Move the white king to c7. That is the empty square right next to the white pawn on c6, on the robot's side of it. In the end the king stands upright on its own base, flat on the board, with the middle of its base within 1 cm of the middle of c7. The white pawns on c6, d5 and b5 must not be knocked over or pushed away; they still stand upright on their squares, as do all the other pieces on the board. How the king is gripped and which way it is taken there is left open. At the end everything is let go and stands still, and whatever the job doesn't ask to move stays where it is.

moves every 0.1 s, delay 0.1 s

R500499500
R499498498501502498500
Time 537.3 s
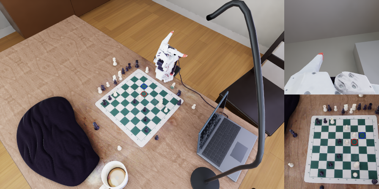C557 R540631424537416540419493559114

R496496496503501497500
R494494494504501495500
R492491491506501494500
R491490489508501493500
R490489487509500492500
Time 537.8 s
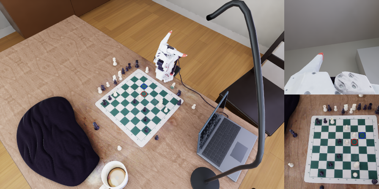C557 R537628421530410533418494556114

R489488486510500492500
R486488483512500490500
R484489480513500489500
R484489478514499488500
R483490475515499487500
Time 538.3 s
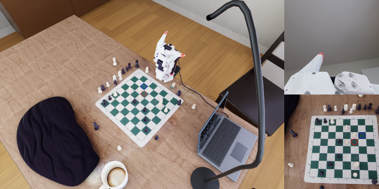C557 R530622412512402513415496553114

R482492473517499487500
R481495470518500487500
R481498468519499487500
R481500467521499487500
R482504466521499487500
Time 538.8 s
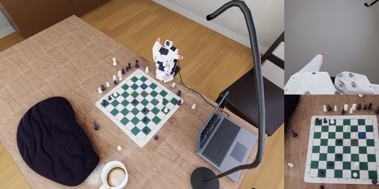C557 R521620396489403479411500546114

R483507465522499488500
R484512464524499488500
R486515465524499488500
R488519466525499488500
R490522467525498489500
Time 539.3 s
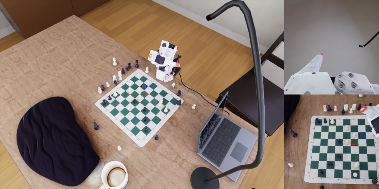C557 R513625379471423444409504542114

R492526469526498490500
R494529471527498490500
R497531474527498491500
R500533478527497491500
R502535481527497491500
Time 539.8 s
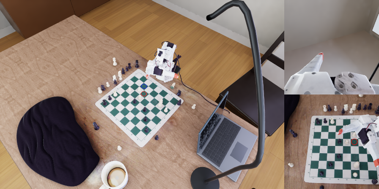C557 R509641362463471412407505538114

R503535485527497492500
R504536489527497493500
R506536492526496494500
R508534496526496494500
R509533500526496494500
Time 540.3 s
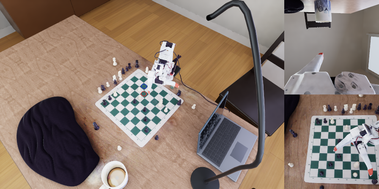C557 R512660355468522408406505533114

R509531503525495495500
R510529505524495496500
R510526508523495496500
R510525510523495497500
R510522512522495497500
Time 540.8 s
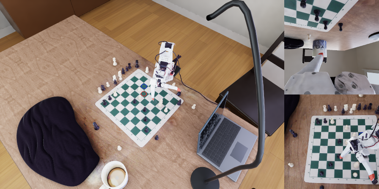C557 R518676358480563425404503528114

R509519513520496497500
R508516513519496498500
R507515513518496498500
R507512513516496498500
R506510513514496499500
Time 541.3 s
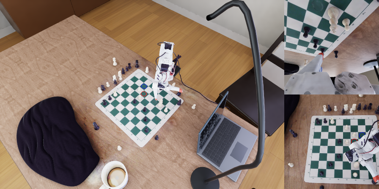C557 R522686364489587451403501523114

R505508511513496499500
R504506510511496499500
R503504509509496500500
R503503507507497500500
R502502505505497500500
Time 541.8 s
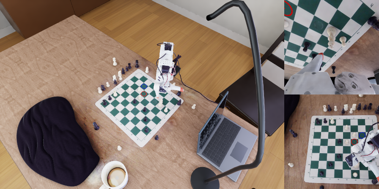C557 R525689370493595469402499520114

R500501503503498500500
hold
hold
hold
hold
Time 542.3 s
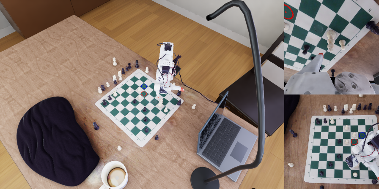C557 R525690371494596473402499519114

hold
hold
hold
R500505501500500500460
R500510502500500500460
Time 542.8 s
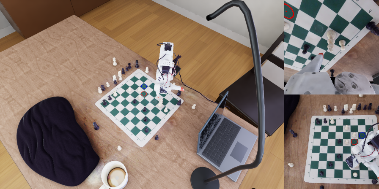C557 R525690371494596473402499517110

R500514502500500500460
R500515501500500500460
R500514500500500500460
R500514500500500500470
R500512500500500500485
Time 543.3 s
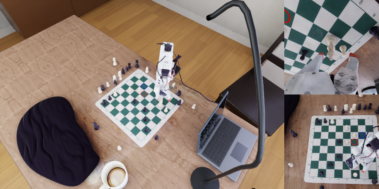C557 R525696371494596473401499517040

R500511501500500500495
R500510500
R500507500
R501506500
R501507500500499500500
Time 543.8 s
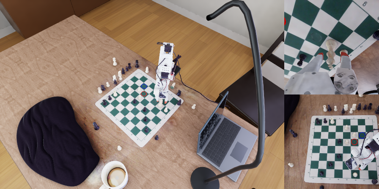C557 R525700371494596473401499517030

R502506500
R502505500500499500492
R503505500499498500492
R502504500499499500483
R501502500500499500487
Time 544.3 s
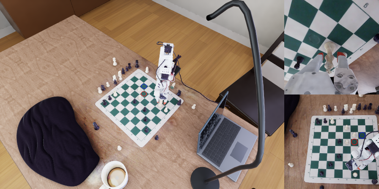C557 R526702371494596473401499515022

R501500500500500500492
R500500500500500500494
R500501500500500500494
R501501500500500500494
R501497500500500500504
R501494500
R501488500
R500484500
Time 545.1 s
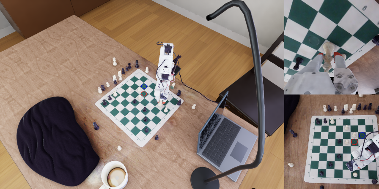C557 R527702372495597475401499515017

R500488497
R500495498
R500497499
R500497499
R500498499
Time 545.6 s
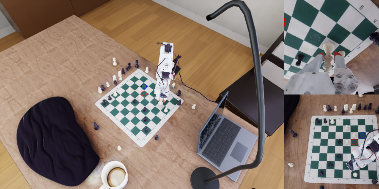C557 R527699372495597475401499515017

R500497499
R500498499
hold
hold
hold
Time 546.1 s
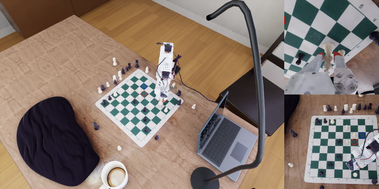C557 R527699372495596474401499515017

R496499505500502500500
R493497509500505500500
R491497512500507500500
R494500510501505500500
R494501509501505500500
R492502512501507500500
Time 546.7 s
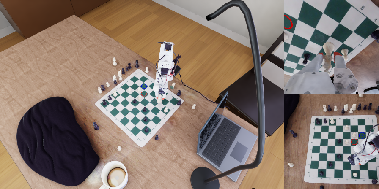C557 R524696374493596472402499520017

R490502514501509500500
R491502514501509500500
R491502513501508500500
R491502513501509500500
R491501513501510500500
